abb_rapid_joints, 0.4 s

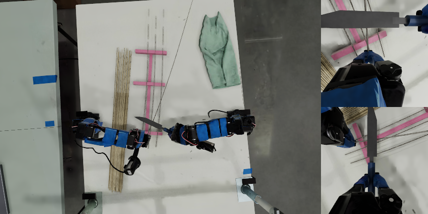R joints -4 24 -37 84 -121, -30 -32 109, -4 34 -94, 88 -43 -19, 15. L joints 12 10 -3 68 -9, -60 64 78, -5 -27 -96, -42 -87 27, 2. Camera 27 24 809, 6 -1 -100, -2 -100 1
T_ROB_R: MoveAbsJ [-4.3,23.8,-37.0,83.7,-121.4], vmax, fine, tool0;
T_ROB_R: g_MoveTo 14.6;
T_ROB_L: MoveAbsJ [11.6,9.8,-3.2,68.2,-9.3], vmax, fine, tool0;
T_ROB_L: g_MoveTo 2.4;

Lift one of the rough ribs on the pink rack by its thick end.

T_ROB_R: MoveAbsJ [-6.5,26.7,-40.9,84.1,-120.9], vmax, fine, tool0;
T_ROB_R: g_MoveTo 0.0;
T_ROB_L: MoveAbsJ [11.1,9.9,-2.0,67.0,-9.8], vmax, fine, tool0;
T_ROB_L: g_MoveTo 0.0;
